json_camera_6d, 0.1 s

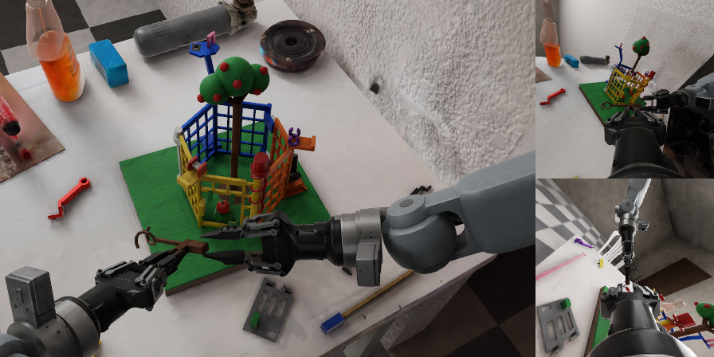R -84 97 786, -98 6 17, -12 -93 -35, 28. L -129 105 775, 51 -34 79, 85 8 -51, 14. Camera 845, 8 -58 -81
{"right": {"position": [-0.084, 0.097, 0.786], "rotation": [-0.135, 0.360, -0.923, -0.117, -0.931, -0.346], "gripper": 0.028}, "left": {"position": [-0.129, 0.105, 0.775], "rotation": [-0.108, -0.936, -0.335, 0.855, 0.084, -0.512], "gripper": 0.014}}

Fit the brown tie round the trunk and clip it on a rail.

{"right": {"position": [-0.093, 0.098, 0.788], "rotation": [-0.135, 0.360, -0.923, -0.120, -0.931, -0.345], "gripper": 0.027}, "left": {"position": [-0.129, 0.105, 0.775], "rotation": [-0.109, -0.936, -0.334, 0.855, 0.082, -0.511], "gripper": 0.000}}
